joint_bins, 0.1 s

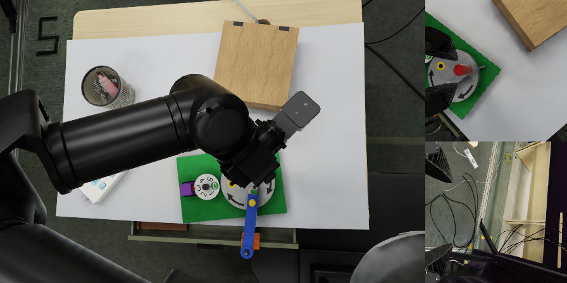R joints 8 -8 -19 -116 11 44 43, 486 -335 195, 79 22 -57, 27 -96 0, 92. L joints -59 70 -97 -130 107 59 48, 175 248 129, -2 0 -100, -71 -71 1, 36. Camera 147 216 865, 10 17 -98, 3 -99 -17

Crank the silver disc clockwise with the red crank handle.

128 128 128 128 128 128 128 255 117 127 133 131 142 138 131 133
